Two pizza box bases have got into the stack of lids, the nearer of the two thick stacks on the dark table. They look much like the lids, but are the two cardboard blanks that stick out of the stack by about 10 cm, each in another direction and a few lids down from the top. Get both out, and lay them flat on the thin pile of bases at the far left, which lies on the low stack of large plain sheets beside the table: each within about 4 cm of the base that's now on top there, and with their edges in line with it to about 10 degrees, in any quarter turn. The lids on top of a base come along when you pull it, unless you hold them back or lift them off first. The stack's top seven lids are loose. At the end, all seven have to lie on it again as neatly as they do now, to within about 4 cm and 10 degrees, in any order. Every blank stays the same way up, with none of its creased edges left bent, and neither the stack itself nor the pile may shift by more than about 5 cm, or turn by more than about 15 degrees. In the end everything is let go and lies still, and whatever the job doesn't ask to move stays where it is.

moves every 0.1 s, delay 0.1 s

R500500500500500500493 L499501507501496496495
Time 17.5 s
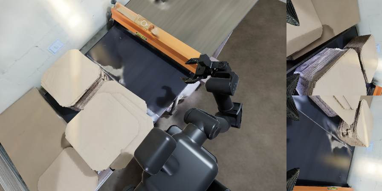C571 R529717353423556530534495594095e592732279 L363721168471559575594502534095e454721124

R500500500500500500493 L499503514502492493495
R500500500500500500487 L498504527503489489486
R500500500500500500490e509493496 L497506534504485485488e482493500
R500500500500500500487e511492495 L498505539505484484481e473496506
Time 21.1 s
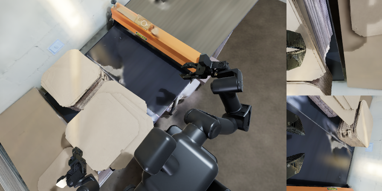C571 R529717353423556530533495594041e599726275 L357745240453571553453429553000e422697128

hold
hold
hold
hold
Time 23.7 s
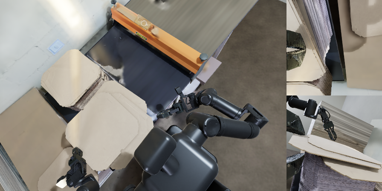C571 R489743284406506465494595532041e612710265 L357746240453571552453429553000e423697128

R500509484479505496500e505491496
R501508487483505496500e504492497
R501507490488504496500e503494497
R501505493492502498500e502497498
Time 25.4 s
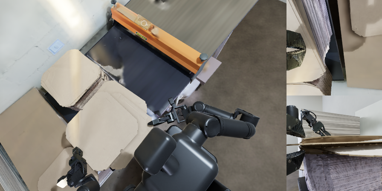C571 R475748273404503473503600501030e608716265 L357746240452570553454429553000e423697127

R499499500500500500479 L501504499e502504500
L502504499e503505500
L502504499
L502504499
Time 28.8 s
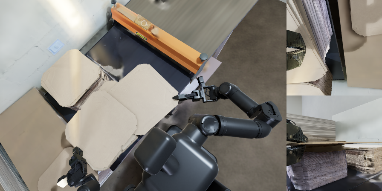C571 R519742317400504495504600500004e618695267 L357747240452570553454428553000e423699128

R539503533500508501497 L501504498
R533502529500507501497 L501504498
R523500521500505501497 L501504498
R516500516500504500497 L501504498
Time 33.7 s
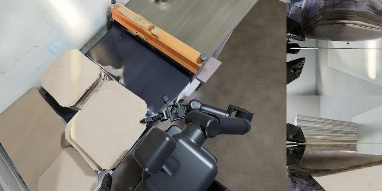C571 R464734276403499475499600500004e605720271 L417734204507501600500400501038e474719120

L506503530500500500492
L507504534500500499492e500486491
L507503529501500499491e497483489
L510505522499502499495
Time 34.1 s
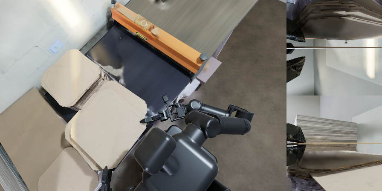C571 R464734276403499475499600500004e605720271 L417734216506500600501400500032e474717119

L505504511499501499469
L503501504500500499470
L500501500500500499479
hold
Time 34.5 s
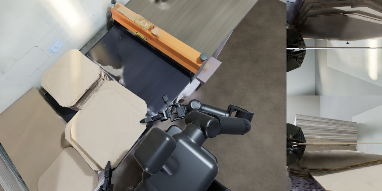C571 R464734276403500475500600500004e605720271 L419734220507500600500400500003e473715118

hold
hold
hold
R500499500500500500519
R500499500500500500519
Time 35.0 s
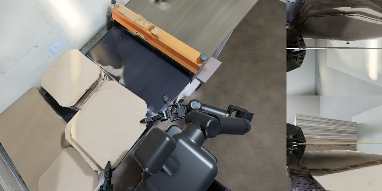C571 R464734276403500475500600500005e605720271 L419735220507500600500400500003e473715118

R500500500500500500516
R500501500500500499507
hold
hold
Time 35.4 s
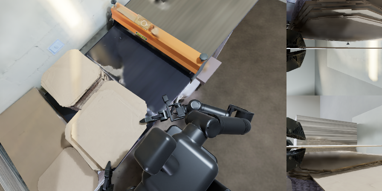C571 R464733276403499475499600500021e605720271 L419735220507501600499400501003e473715118

hold
hold
R511501503500500500507 L499499496500496500497
R522501506500500500507 L498499492500493500497
R535503510500501499514 L495499485500487500497
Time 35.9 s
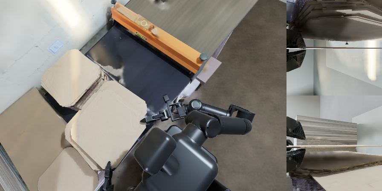C571 R466733277403499475499600500024e607718270 L419735219504500600499400500003e476715118

R541504513500501499511 L493499481500483501497
R531515522500502498511 L491500477500479500497
R519524532500503498507 L489499476500476500497e559483513
R507527536500504499500 L488499477500475500497e558477515
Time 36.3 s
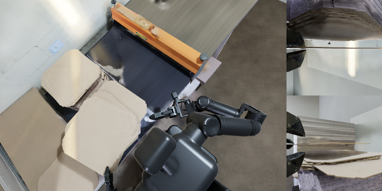C571 R479736284403499477499600500037e612709269 L415735212479500598500400500003e495713122

R499528537500505500500 L491500479499476500497
R496527536500504500500 L490500483499476499497
R495526536500504500500 L487499486500475500497e533454503
R496519529501503500500 L488500492500476499497e519448492
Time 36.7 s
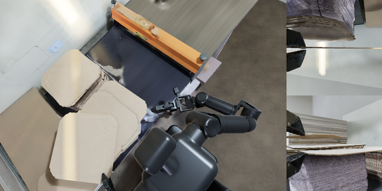C571 R480746296402500482500600500040e610713274 L409734204449500586500400500003e513707129

R497514521501503501500 L492504497500478497497
R498506510 L487503499501478498497
R498502503 L481501497501476499497e504499503
L473500495502476500497e498519505
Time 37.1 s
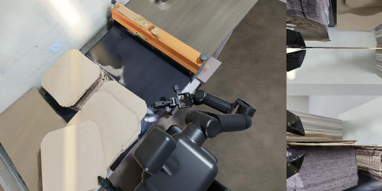C571 R479752305401500486500600501040e607716278 L401735199420501560500400501003e520694129

L467501493502476500497
L454500487502478501497
L445498482503479501497e474563516
L443507478502483501497e461559510
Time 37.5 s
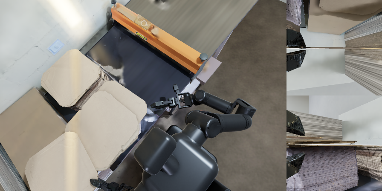C571 R479752305401500486500600501040e607717278 L385738193404503529498400501003e518708134

L447516482502487502497
L457533482500490501497
L467544485500493500497e464529504
L479554488500496499497e467518497
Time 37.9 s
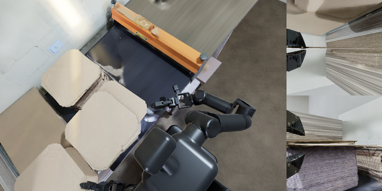C571 R479752305401500486500600501040e607717278 L367748185401502512498400500003e504727139

L486556494499499499497
L492560496
L494559496499500498497
L495557497e474511502
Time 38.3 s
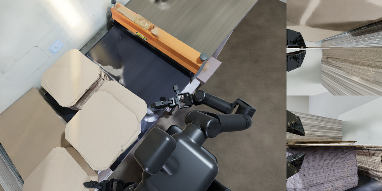C571 R479752305401500486500600501040e607717278 L362771182401504510496400500003e494733140

L494553497500500498497e471511501
L495546500
L497538501
L498528501500500499497
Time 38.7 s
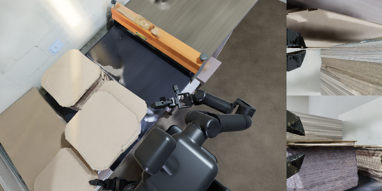C571 R479752305401500486500600501040e607717278 L361792180401506510494400500003e486737141

L498522501e484504502
L498506502500500499514e487499494
L497494503499501499513
L498493503499500494518
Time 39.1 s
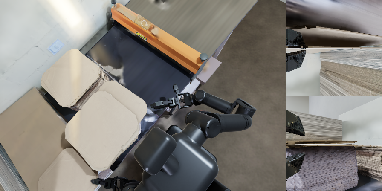C571 R479752305401500486500600501040e607717278 L360798180401508510492400500008e481738142

L499499500499500488512
L499498501499500485516
L499497500498500483512e491485478
L508499500499500485512e495485480
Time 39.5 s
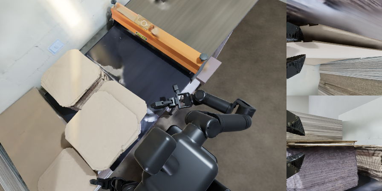C571 R479752305401500486500600501040e607717278 L360799181403524509476403502023e481735138

L518502501499501487507
L528506498499501490506
L531502498499501494500
L530500497499500497505
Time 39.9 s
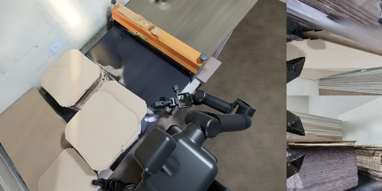C571 R479752305401500486500600501040e607717278 L365799180409541509459409503035e481730131

L526497498
L515497499
L506499499
hold
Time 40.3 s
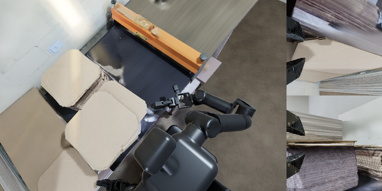C571 R479752305401500486500600501040e607717278 L375799179411544509456410504039e487726128

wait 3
L498488503500502499500
L497475507500504498500
L493455511500506497492
L492445513499508496492
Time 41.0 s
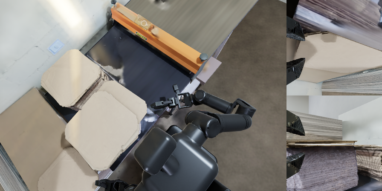C571 R479752305401500486500600501040e607717278 L375794181412546511455411505039e486724126

L490435516499510497487
L491434516499510496491e489470479
L491433517499510496488e489473483
L490433518498510497491
